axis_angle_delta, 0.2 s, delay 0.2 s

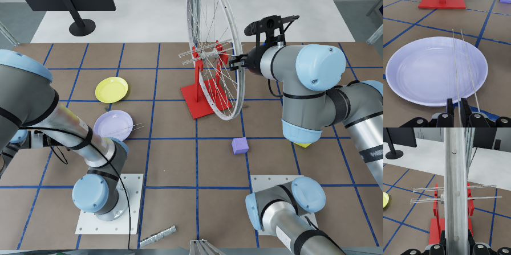R 358 -116 491, 72 26 -64, 35 -94 0, 24. L 285 531 71, 32 -75 -58, -92 -38 0, 13. Camera -114 24 942, 46 0 -89, 0 -100 0

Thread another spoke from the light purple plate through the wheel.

right position: 0.0 0.0 0.0; rotation: -0.10 0.46 0.89 0.1; gripper: 0.0
left position: -0.5 -0.1 -0.1; rotation: -0.82 -0.57 0.02 0.8; gripper: 1.3
